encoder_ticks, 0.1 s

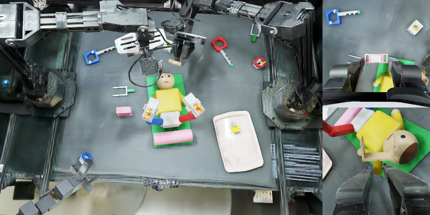R joints -37 35 -11 51 94 -92, 112 -35 116, -82 18 -54, 45 78 -43, 11. L joints 11 7 -1 8 88 79, 108 109 188, 11 11 -99, 35 -94 -6, 46. Camera -292 25 909, 28 0 -96, 5 -100 1
1626,2448,1927,2631,3121,997,11,2170,2123,2036,2136,3046,2949,46

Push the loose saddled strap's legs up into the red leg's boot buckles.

1615,2460,1903,2713,3154,918,0,2155,2153,1939,2153,3076,3065,0
